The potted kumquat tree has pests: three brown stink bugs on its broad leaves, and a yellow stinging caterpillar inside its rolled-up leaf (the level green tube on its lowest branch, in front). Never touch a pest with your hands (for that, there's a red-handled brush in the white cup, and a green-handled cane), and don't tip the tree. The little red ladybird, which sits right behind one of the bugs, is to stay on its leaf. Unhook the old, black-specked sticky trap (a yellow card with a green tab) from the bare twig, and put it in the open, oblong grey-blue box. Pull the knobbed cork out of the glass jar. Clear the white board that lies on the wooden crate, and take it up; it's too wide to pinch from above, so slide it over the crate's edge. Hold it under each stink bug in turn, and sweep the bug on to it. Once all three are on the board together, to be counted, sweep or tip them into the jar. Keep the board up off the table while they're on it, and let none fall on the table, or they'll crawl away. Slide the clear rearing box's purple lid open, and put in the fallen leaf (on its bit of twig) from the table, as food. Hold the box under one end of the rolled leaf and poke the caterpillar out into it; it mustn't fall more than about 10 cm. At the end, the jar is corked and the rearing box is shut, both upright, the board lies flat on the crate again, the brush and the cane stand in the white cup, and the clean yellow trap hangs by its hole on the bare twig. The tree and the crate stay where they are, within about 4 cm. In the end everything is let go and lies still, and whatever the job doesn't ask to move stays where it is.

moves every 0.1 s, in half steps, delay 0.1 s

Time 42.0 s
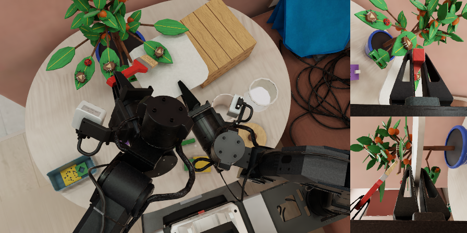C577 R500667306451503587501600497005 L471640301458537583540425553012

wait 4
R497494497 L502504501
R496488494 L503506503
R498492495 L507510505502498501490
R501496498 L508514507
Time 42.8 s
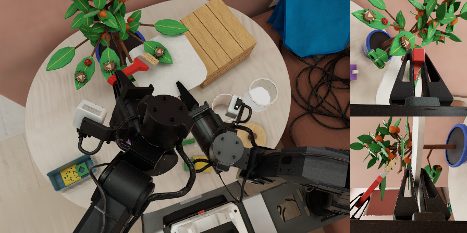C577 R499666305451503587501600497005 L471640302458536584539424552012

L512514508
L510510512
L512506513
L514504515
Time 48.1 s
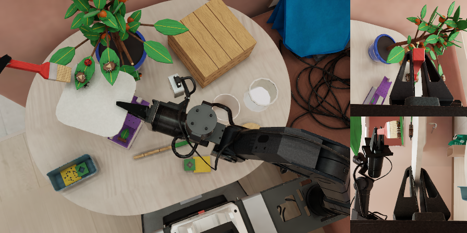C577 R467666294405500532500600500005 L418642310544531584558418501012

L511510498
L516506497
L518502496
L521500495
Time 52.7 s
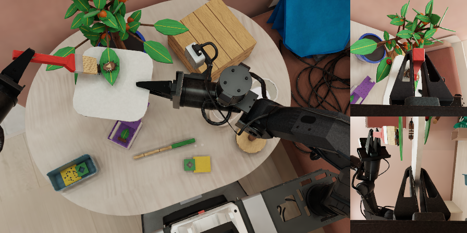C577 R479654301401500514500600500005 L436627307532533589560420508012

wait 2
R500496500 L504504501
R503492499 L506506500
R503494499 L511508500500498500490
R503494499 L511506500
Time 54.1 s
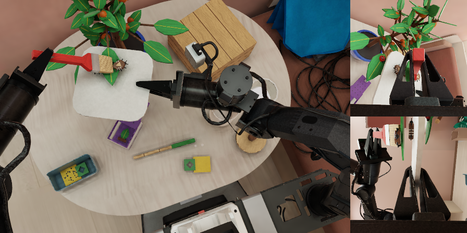C577 R479653301401500514500600500005 L444629308530533589560420509012

L519500500
L517500500
L509500499
L504498499
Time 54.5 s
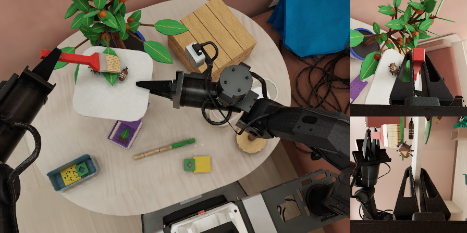C577 R479653301401500514500600500005 L447629308531533589560420509012

hold
hold
hold
R510500497 L496490501
R518500496 L492482499
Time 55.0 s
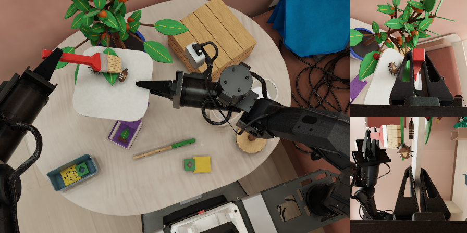C577 R479653300401500514500600500005 L447629308531534589560420510012

R526500492 L489476500
R530500494 L487476502
R530500494 L490488503
R527500495 L493496502
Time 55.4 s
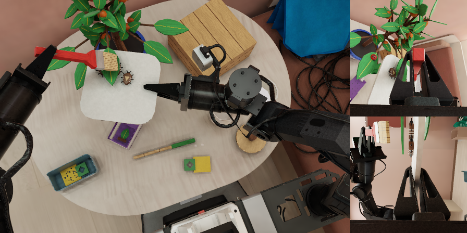C577 R484653299401500514500600500005 L446624308530533590559420509012

R516498497
R506498500
hold
hold
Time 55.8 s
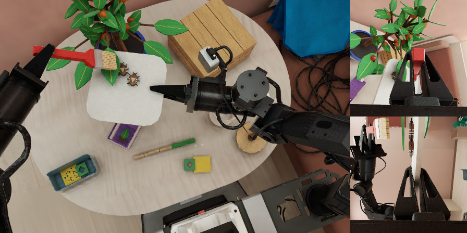C577 R486653298401500514500600500005 L445624308530533590559420509012

hold
hold
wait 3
R513502488501492498496
R525504477501484496496
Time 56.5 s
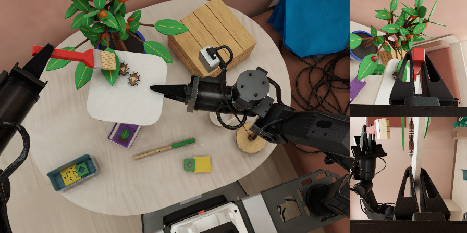C577 R487653297401500511500600500005 L445624308530533590560420509012

R555504458502472494496
R578508443501462492496
R599510442501462492496 L518500502500506500490
R608512447501466492496 L537502505500510500490
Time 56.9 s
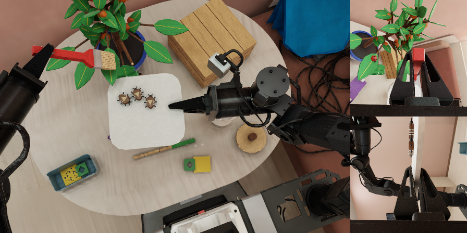C577 R501655286401505484505600501005 L445624308531533589560420509012

R614516460501478492496 L582508508502524501490
R615522469500486494496 L619512511503534503490
R617530482499502496496 L642526508505542510490
R617538495499514496496 L647538506507546517490
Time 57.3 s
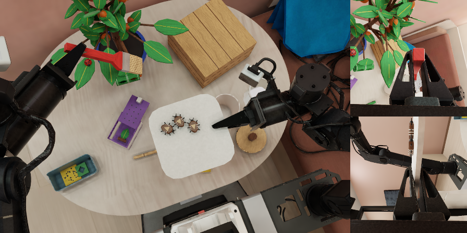C577 R523659280404508473508600503005 L465627310547533582563423494012

R617546506500528494496 L646550501508546524490
R613550517498540493496 L643556498511544527490
R610554525498550493496 L638564494515542531490
R608556530496558492496 L635570491518542534490
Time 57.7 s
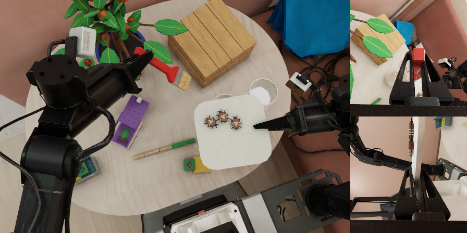C577 R546669283401512497512599502005 L492638309564537567571439466012

R606558531494562492496 L630578487519542536490
R605560533493564491496 L626584486519540536490
R605562533492562493496 L618592485519536535490
R606564531491562495496 L612594483519534535490
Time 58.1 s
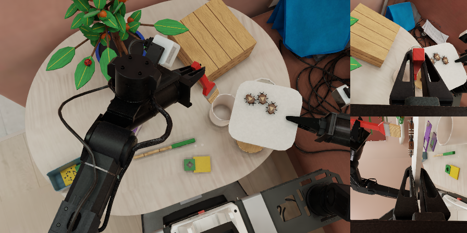C577 R567680290409519538519598497005 L516654308570546555571466438012

R592560522487550500496 L586584486514526526490
R576556512489538502496 L561566490508518518490
R555546507487524508496 L529566497502508507490
R541538504490514509496 L511568500496502499490
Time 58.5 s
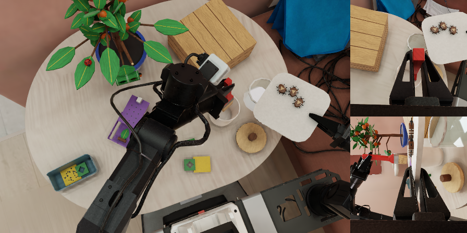C577 R582691292424522560521597491005 L529669306570552549565481427012

R526534499490500511496 L500584500493500495490
R516532497490490511496 L497592501492500493490
R507526498487482512496 L492590504489498494490
R501520498490478509496 L492588504489498496490
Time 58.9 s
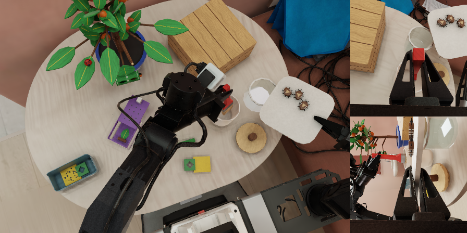C577 R586697292420522555521597491005 L529685307572551546564475427012

R500512500491486507496 L495562502493500495490
R498504499491496507496 L497542501
R496500499496498505496 L499520502
R496498499
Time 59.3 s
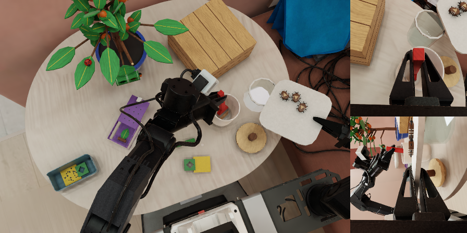C577 R586698292416522551519598490005 L528696307573552544564472428012

L500496500
L500496500
L500494500
L500494500
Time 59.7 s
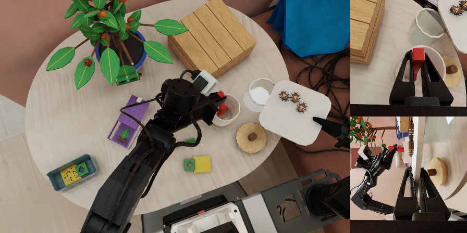C577 R586698292416521550518598489005 L528696307573552544564472428012

L500494500
hold
hold
hold
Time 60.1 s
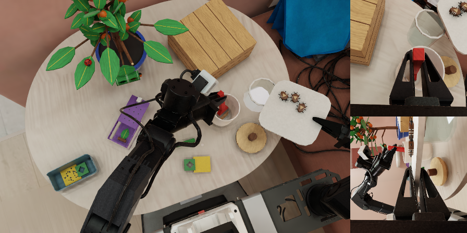C577 R586698292416521550518598489005 L528695307573551545564471428012

hold
R497494501494502492496 L500500500498500499520
R495488502491502484496 L500500500498500499520
R493480502499498472496 L486500491500500500514
R493478502499498472496 L475500480
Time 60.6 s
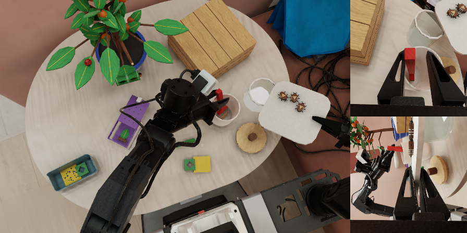C577 R585697292418531548523595480005 L528695307574551544563471428030

R494480504502498477496 L452500462478484496500
R494482504502498482496 L438502448457470495500
R497486503499498485496 L446508444439454493506
R497484503501498485496 L459514449427444491506
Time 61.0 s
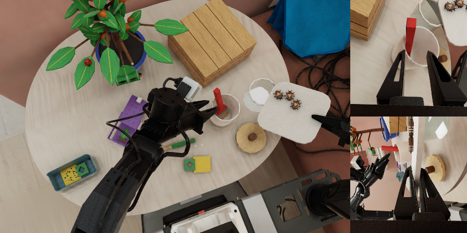C577 R584694293422542546535591477005 L518695298568559544574450454032

R496484505498500487496 L473526446424440494507
R494484504498500487496 L480532442425438496505
R495484507501498485496 L486534438430436500506
R495484507499498485496 L487534436433434504500
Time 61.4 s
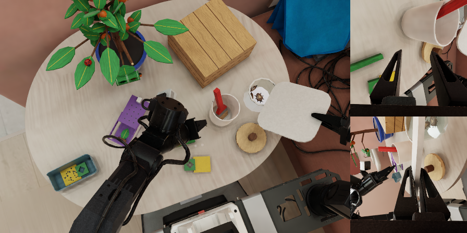C577 R583691293425549544541587473005 L512702287551579534576440526041

R495486507498500487496 L488536432437432505506
R494486504500500489496 L488540432439430510505
R497490503503498492496 L485542429443426518506
R501494503 L485542429448424522500
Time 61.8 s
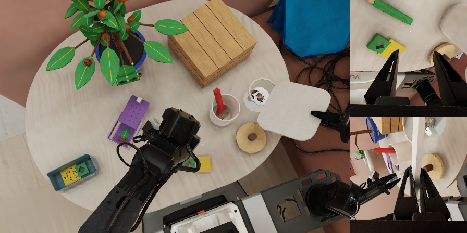C577 R582689294428555543547584472005 L508708274532593518545468583049

L482540432455428524500
L480538438462430529500
L484528456475450523500
L491518471486472516500
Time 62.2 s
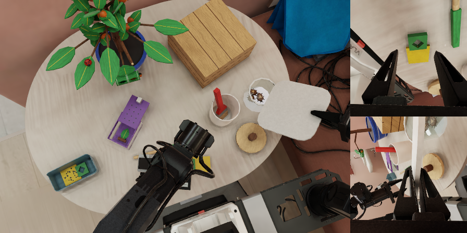C577 R582689294428555543547584472005 L504715262511599502501498600050

L496508488495486509500
L500504494
L501504496
L501504498
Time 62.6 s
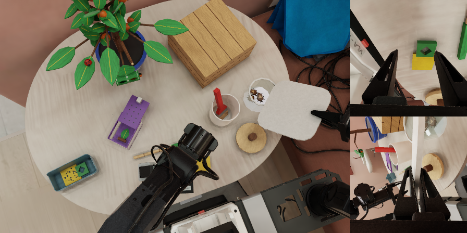C577 R582689294428555543548584472005 L504716261508600501495500600050

L501504498
L499504497
L501504498
L501502498
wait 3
R500484500 L506514506
R500470500 L512528515
R499452504501500503496 L516540521
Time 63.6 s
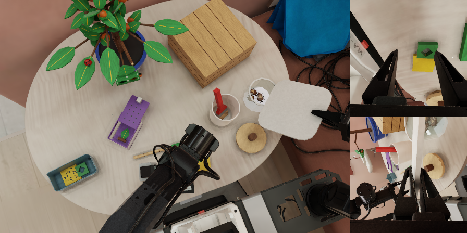C577 R582686294428555543548583472005 L504718262507600500495500600050

R496442505503500503496 L518544521498502499500
R486454516508500507496 L514538520
R476470525509500510496 L511530517
R464486530510500508496 L507514511
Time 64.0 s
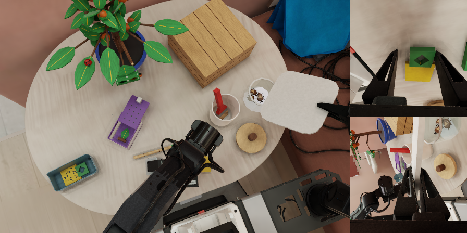C577 R580677298427550546543586474005 L507726265506600499495501600050

R457494531508502507496 L502504505
R451500529511502506496 L502500505501500498467
R451502529511504506496 L502502505501500498467
R446506532508504507496 L501502504501500498480
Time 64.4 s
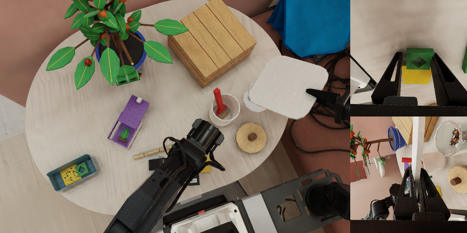C577 R573677305427544553537590476005 L508726265506600500495501600031

R442508537507506509496 L501502503501500498486
R433516546507508509496 L499502502500500500486
R424522551506510508496 L499500502500500500486
R410530561505512510496
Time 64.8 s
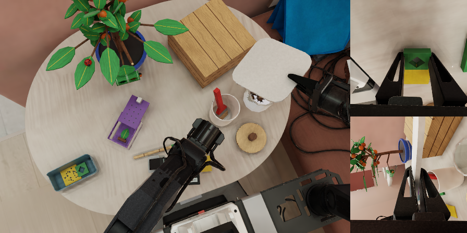C577 R561677316431536563529593479005 L508726266507600500495500600031

R402536571504516512496
R395548575504518512496
R393554579503520510496
R405554568502516507496
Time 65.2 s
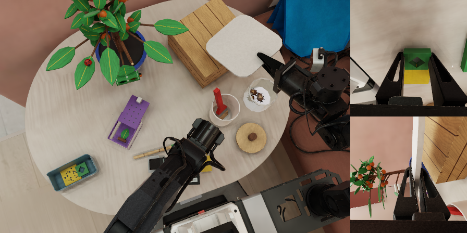C577 R544683332440526576517597481005 L508726266507600500495500600031

R420548558502512505496
R445542540501508504496
R461540526501504503496
R477536517
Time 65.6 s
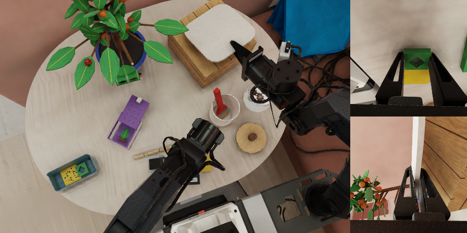C577 R533690341445523581513597482005 L508726266507600500495500600031

R483536511
R492522506500500500514
R496510501500500500510
R496502499500498500506
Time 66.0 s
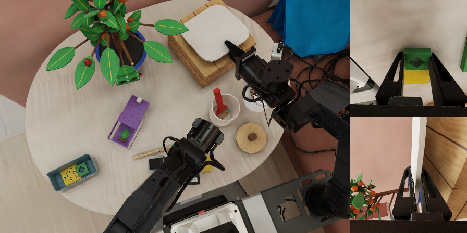C577 R531694343445523581513597482014 L508726266507600500495500600031

R496502499
hold
hold
R498502499489500494506
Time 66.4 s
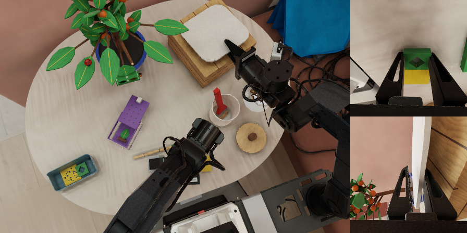C577 R531694343445522581513597482014 L508726266507600500495500600031

R497502501479500486506
R497492503474498482514
R494484504474498482511
R495486507471498479515
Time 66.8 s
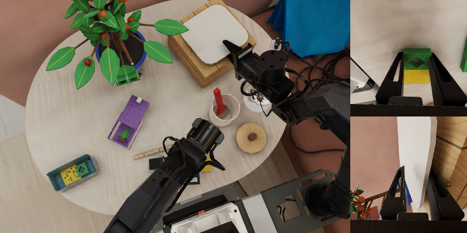C577 R530697343449544574526590464029 L508726266507600500495500600031

R495488507469498478511
R495488507473498482506
R498492506476500483500
R498494506486500491500
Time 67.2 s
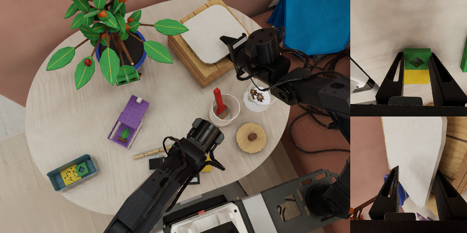C577 R530696343456565562538576448039 L508726266507600500495500600031

R499498504
R502504501
R502504501
R502504501
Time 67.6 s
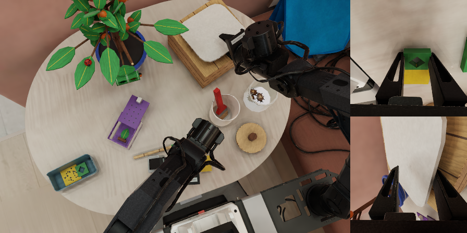C577 R529695344456566561539575446039 L508726266507600500495500600031

hold
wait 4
R507500492 L494486494
R512500483 L488474487
R517500476 L481452489508508501490
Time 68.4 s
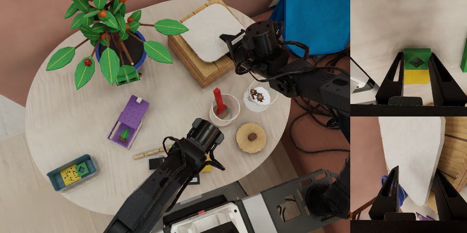C577 R531696342457567560540574445039 L507726265506600499495501600031

R518494474 L478434496516516502490
R520490473 L475422517531532507490
R520488473 L473422535542546513490
R517468476 L473414552553556523490
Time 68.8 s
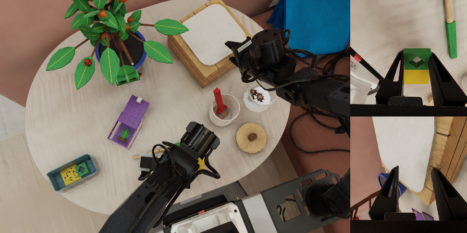C577 R534695337457567560539574445039 L501714268501599517519483597031

R514448479 L472406560561562532490
R513440475506494496500 L473400563559560542490
R513438471512488491500 L471400562558554551490
R514458456515478482500 L475394563557546561490
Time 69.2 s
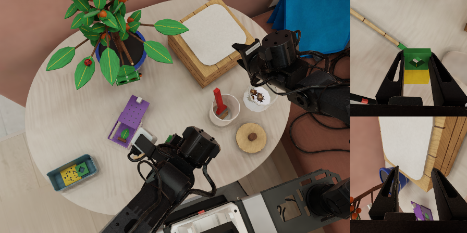C577 R538687333457568560544573449039 L494696282487581558567464565031

R514476448518470474500 L475386563555538566490
R520504420521452459500 L475378557549522564490
R527522401526438446500 L472374549545508563490
R531538390525430441500 L476392538534500546490
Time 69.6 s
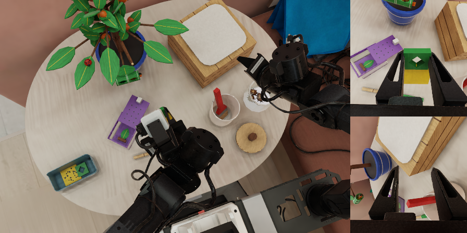C577 R541686319458570557577561482039 L487673295467544584591491540031

R533548391523426442500 L477412530526492528490
R535556389520422444500 L473438533517492517490
R535556391519420447500 L473456541512494508490
R533550397518420455505 L468478548506496502490
